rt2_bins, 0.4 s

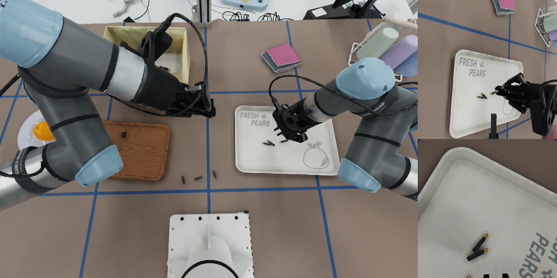R 391 -262 71, 3 15 -99, 91 40 8, 17. L 374 -14 272, -1 -71 -71, -1 -71 71, 10. Camera 189 -7 648, 30 -1 -95, -3 -100 0

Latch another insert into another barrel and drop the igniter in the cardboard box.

0 124 112 121 119 129 115 204 128 128 128 128 128 128 255
